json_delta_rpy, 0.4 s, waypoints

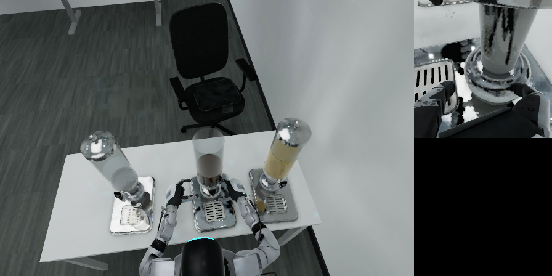R 386 -89 60, 12 76 -64, 99 -17 -1, 79, tips 12 88 173, 10 187 178, -1 112 105, -22 117 102, -41 127 102. L 383 51 120, 32 -90 -30, 94 35 -5, 78, tips 13 90 167, 18 189 178, 17 112 102, 38 117 97, 57 126 94. Camera -81 -27 1242, 56 -1 -83, -7 -100 -3

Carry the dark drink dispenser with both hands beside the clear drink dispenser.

{"right": {"position": {"x": 16.3, "y": -0.9, "z": 8.5}, "rotation": {"roll": 1.3, "pitch": -0.8, "yaw": -0.6}, "grip": 0.78, "index": {"index_x": 0.0, "index_y": 0.1, "index_z": 0.0}}, "left": {"position": {"x": 12.9, "y": -33.5, "z": -4.9}, "rotation": {"roll": 0.7, "pitch": -1.1, "yaw": -3.0}, "grip": 0.77, "thumb": {"thumb_x": 0.0, "thumb_y": -0.1, "thumb_z": 0.0}, "index": {"index_x": 0.0, "index_y": 0.1, "index_z": 0.0}}}
